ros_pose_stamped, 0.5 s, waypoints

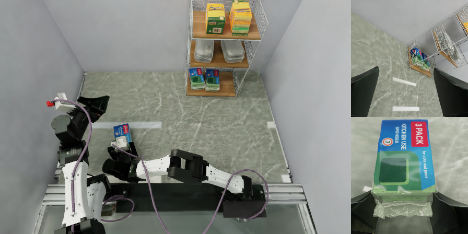R 219 244 35, 94 23 -26, 24 -97 2, 65. L 295 296 311, 99 -15 -2, -8 -67 73, 85. Camera -170 0 974, 51 -1 -86, 0 -100 1
right_pose: {position: {x: 0.2189, y: 0.2442, z: 0.0350}, orientation: {x: -0.788, y: -0.101, z: -0.603, w: 0.066}}
right_gripper: {position: 0.0651}
left_pose: {position: {x: 0.2947, y: 0.2955, z: 0.3115}, orientation: {x: 0.674, y: 0.238, z: 0.619, w: 0.326}}
left_gripper: {position: 0.0846}

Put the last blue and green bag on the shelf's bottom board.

right_pose: {position: {x: 0.2509, y: 0.1596, z: 0.0779}, orientation: {x: -0.789, y: -0.082, z: -0.607, w: 0.045}}
right_gripper: {position: 0.0492}
left_pose: {position: {x: 0.2947, y: 0.2954, z: 0.3115}, orientation: {x: 0.674, y: 0.238, z: 0.619, w: 0.326}}
